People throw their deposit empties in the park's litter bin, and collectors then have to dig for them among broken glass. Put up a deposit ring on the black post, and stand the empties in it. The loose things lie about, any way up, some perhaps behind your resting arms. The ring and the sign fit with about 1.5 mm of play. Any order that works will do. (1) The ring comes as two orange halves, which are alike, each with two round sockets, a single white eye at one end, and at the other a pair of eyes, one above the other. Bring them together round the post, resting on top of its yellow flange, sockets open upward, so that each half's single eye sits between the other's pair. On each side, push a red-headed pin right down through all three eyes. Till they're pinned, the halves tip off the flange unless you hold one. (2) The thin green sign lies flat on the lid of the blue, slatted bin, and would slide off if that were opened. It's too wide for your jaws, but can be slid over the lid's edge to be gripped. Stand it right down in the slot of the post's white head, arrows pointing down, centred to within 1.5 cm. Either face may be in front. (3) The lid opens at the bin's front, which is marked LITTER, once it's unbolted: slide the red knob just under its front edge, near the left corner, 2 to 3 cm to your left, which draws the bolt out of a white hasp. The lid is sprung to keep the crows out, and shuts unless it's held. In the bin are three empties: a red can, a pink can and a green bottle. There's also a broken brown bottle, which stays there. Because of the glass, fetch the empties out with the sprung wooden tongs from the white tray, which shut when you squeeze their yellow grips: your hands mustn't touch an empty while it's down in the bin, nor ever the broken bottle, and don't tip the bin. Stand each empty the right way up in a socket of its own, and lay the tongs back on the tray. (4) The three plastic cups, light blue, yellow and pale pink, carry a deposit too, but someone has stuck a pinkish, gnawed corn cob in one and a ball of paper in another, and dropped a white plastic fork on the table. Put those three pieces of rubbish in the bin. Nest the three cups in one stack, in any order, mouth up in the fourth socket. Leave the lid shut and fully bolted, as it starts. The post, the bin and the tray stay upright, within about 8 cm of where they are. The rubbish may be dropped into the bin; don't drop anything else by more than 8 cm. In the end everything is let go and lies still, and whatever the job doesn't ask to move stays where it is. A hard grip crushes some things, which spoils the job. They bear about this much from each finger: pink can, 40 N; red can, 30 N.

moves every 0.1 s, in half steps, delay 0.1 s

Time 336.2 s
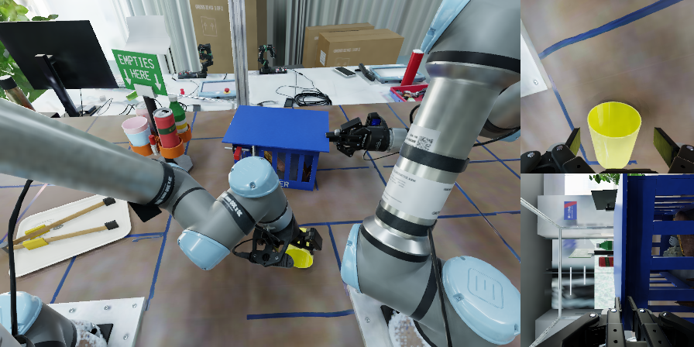C543 R547620412400500510500600500013 L520654334531594511408527528084

L509522500
L508520502
L508520502
L508518502
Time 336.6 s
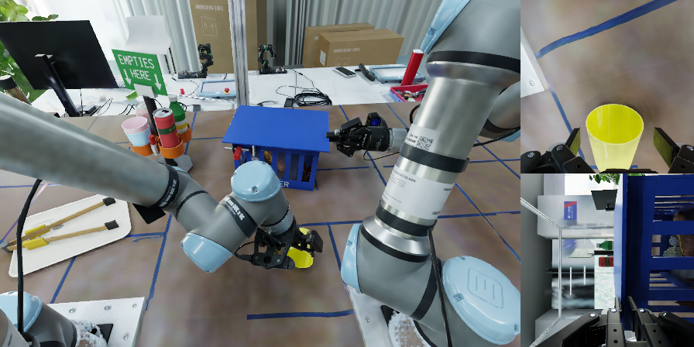C543 R547620412400500510500600500013 L521656334531594511408527528084

L508516502
L508514502
L508514502
L506512501
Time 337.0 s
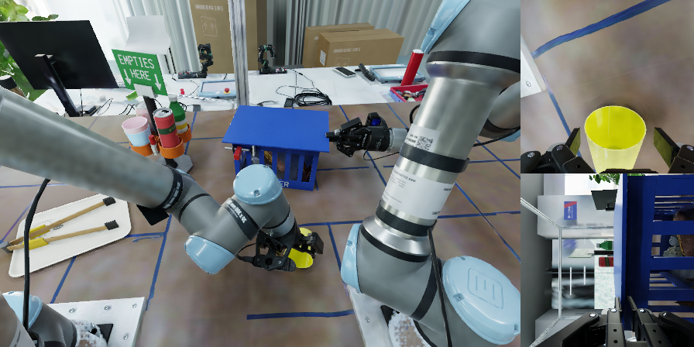C543 R547620412400500510500600500013 L522659334531594510408527528084

L506510501
L506510501
L504508500
L504508500
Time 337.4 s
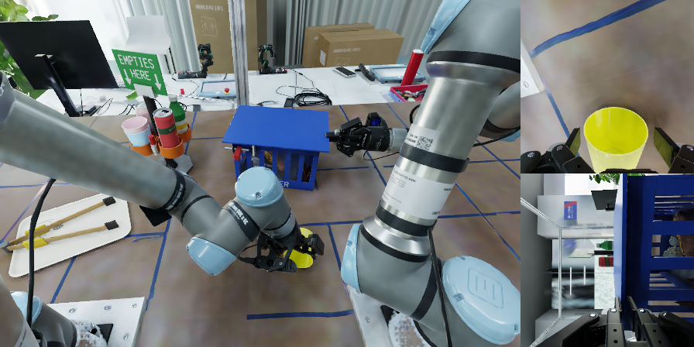C543 R547620412400500510500600500013 L522660334531594510408527528084

L504506500
L504506500
L504506500
L503506502
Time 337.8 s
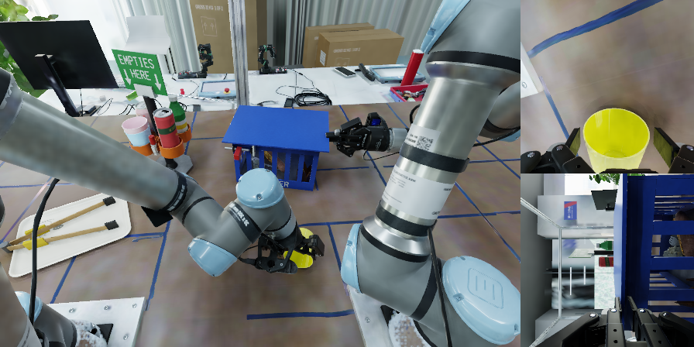C543 R547620412400500510500600500013 L523661334531594510408527528084

L503508502
L503508502
L505508503
L506506501
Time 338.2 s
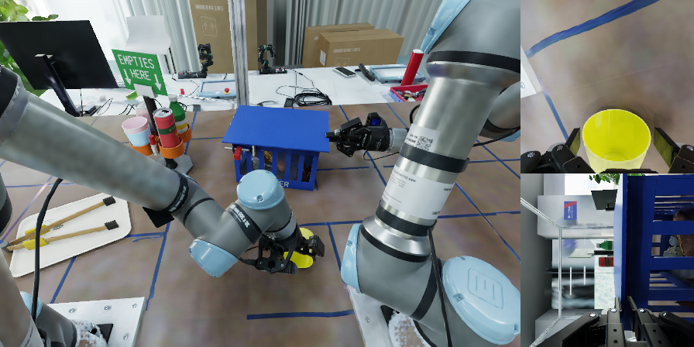C543 R547620412400500510500600500013 L523662335531594510408527528084

L504506500
L504504500
hold
L502500501500500500460
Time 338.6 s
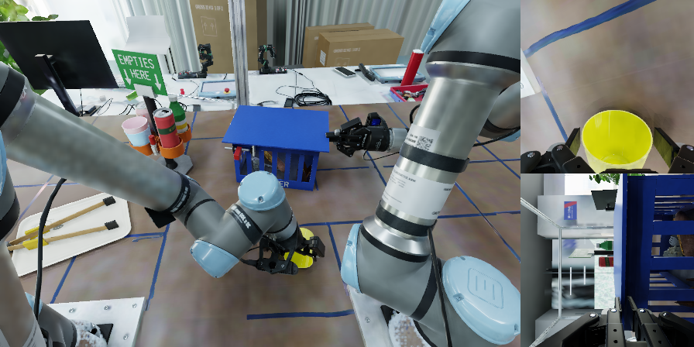C543 R547620412400500510500600500013 L523663335531594510408527528084

L502500501500500500460
L502498501500500500460
hold
L500500500500500500460
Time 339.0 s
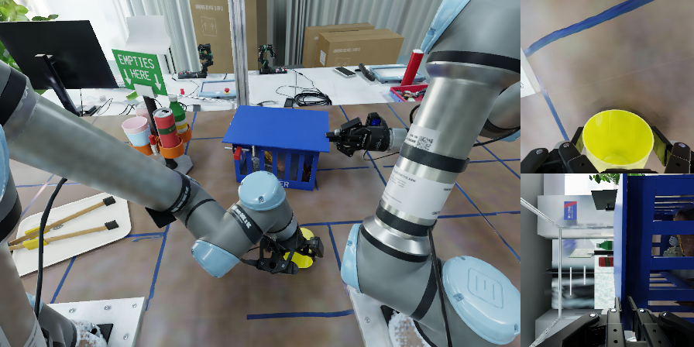C543 R547620412400500510500600500013 L524663335531594511408527528075

L498500499500500500460
L498500499500500500460
L498500499500500500460
hold
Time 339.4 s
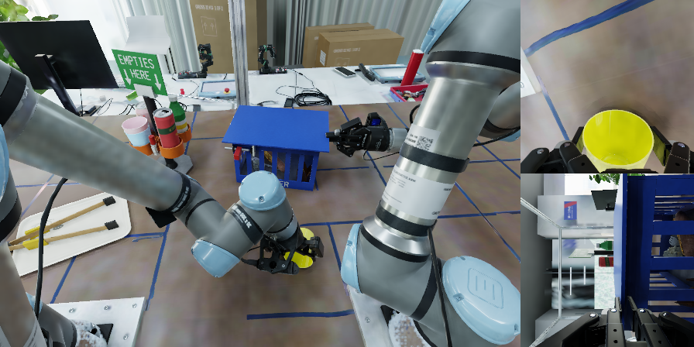C543 R547620412400500510500600500013 L524663335531594511408527528075

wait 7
L499478502
L496458503498498499490
L473430512491488495490
L449408522485480489490
L420400533477468485490
L398400539469462482490
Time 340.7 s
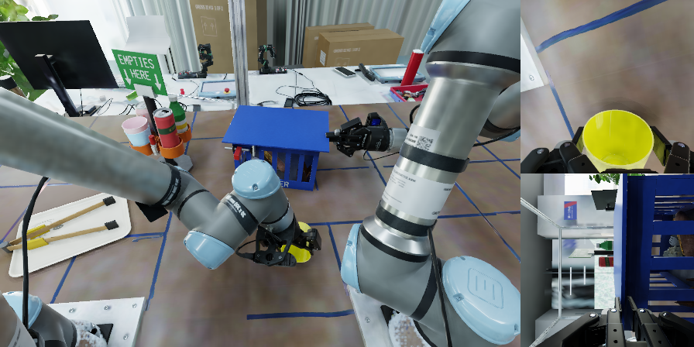C543 R547620412400500510500600500013 L521655336532594509407530524075

L384404543465456480490
L378406546463454480490
L375406547463452480490
L372406548463452477490
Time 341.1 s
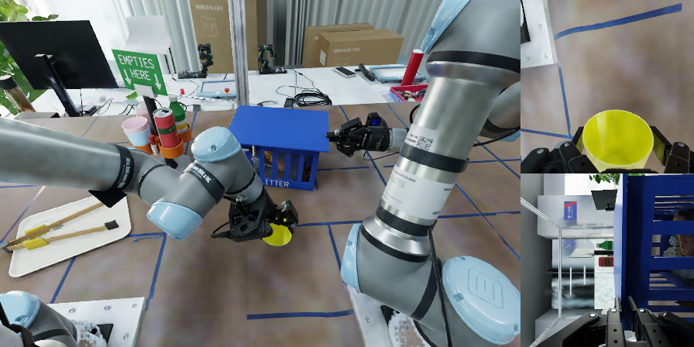C543 R547620412400500510500600500013 L507643341539592503408539503075

L372406548463452477490
L372406548463452477490
L372406548463452477490
L372406548463452477490
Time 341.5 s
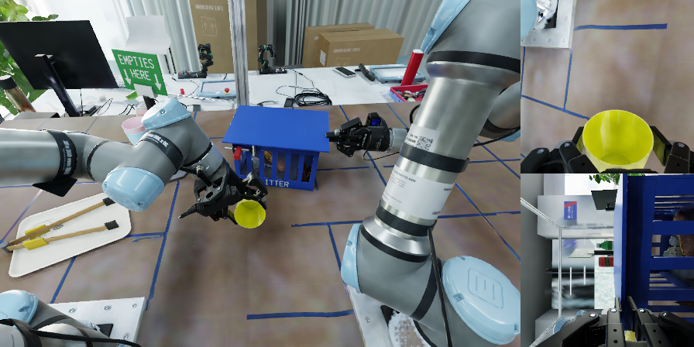C543 R547620412400500510500600500013 L492632347547588497414545478075

L373404551463452477490
L373404551463452477490
L372404552463452477490
L372402552463452477490
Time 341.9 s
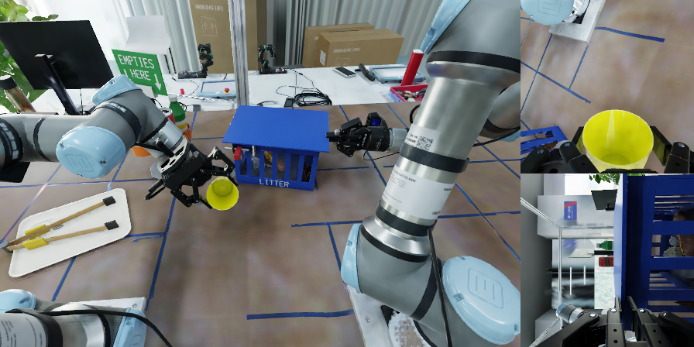C543 R547620412400500510500600500013 L476621354556583493425547454075

L372402552463452477490
L372402552463452477490
L372402552463452477490
L372402552464452478490
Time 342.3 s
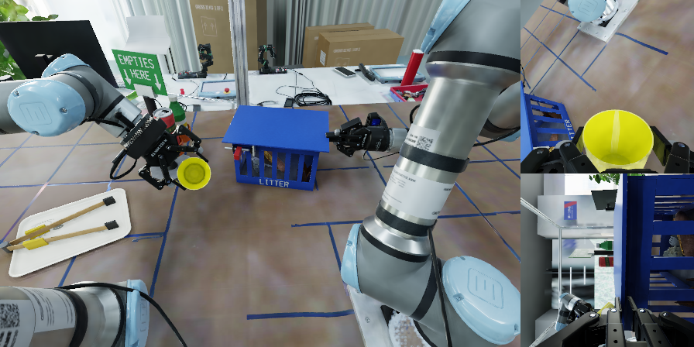C543 R547620412400500510500600500013 L461610360565576493440545433075

L375404552464454478490
L376406550464454478490
L392418545470460481490
L408430538473466483490
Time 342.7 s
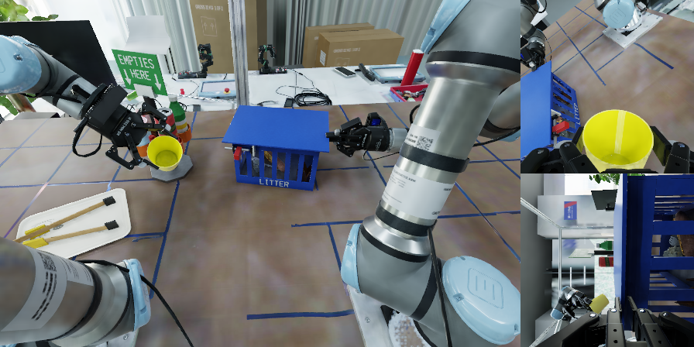C543 R547620412400500510500600500013 L446598366572569495459538417075

L435452526481476489490
L458470518488484493490
L476484510493492496490
L488492505497496498490
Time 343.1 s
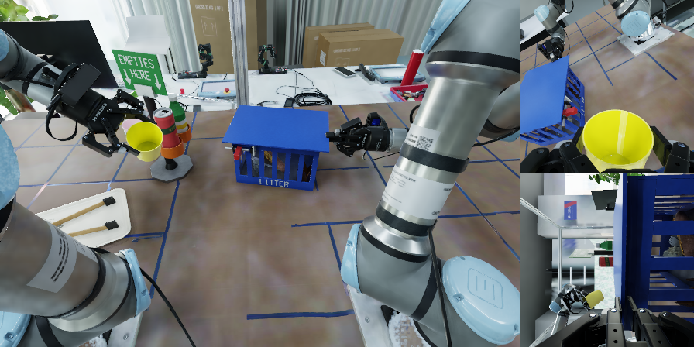C543 R547620412400500510500600500013 L437592370576565498470532410075

L495496504
L498498503
hold
L491496525497490494490
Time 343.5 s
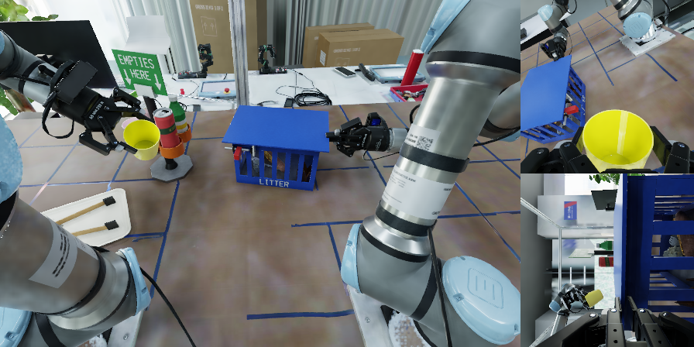C543 R547620412400500510500600500013 L436591370577564498472531409075

L465488588487468479490
L418482672472440459490
L358484750461412439490
L372488717465424448490
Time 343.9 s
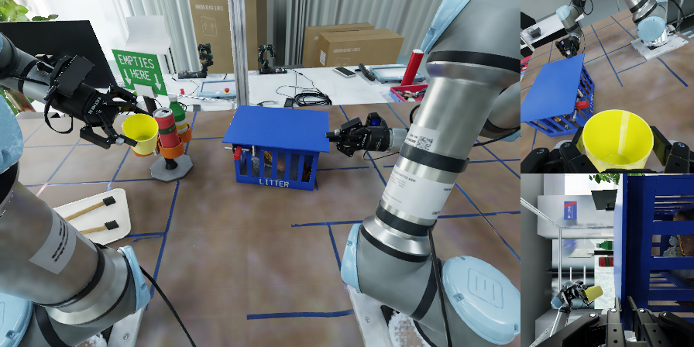C543 R547620412400500510500600500013 L432590380581558505485528405075

L329500741461414439490
L366506675471438454490
L343516678470436451490
L359520646476446457490
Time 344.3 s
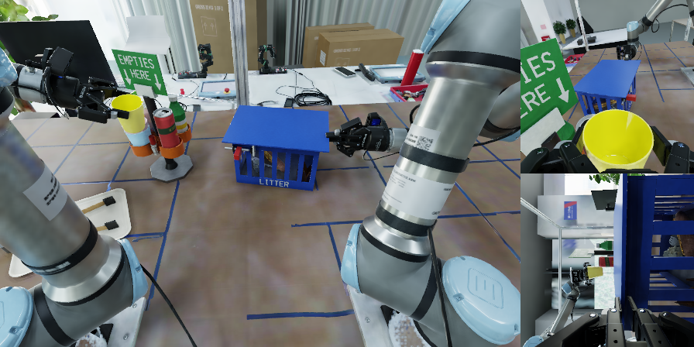C543 R547620412400500510500600500013 L414589407588540526523512403075

L390516606482460467490
L427512569488474480490
L459508537493486487490
L481504517497494494490
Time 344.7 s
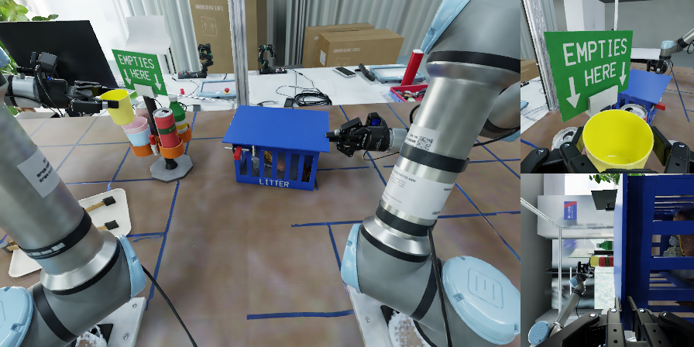C543 R547620412400500510500600500013 L400591421587530539541499409075

L492502507
hold
hold
hold
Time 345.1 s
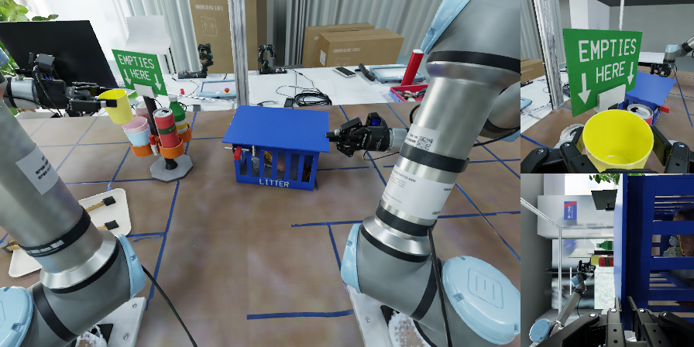C543 R547620412400500510500600500013 L398591423587528540543497410075

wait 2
L508504502
L515506506
L518508508
L525510509
L526510510
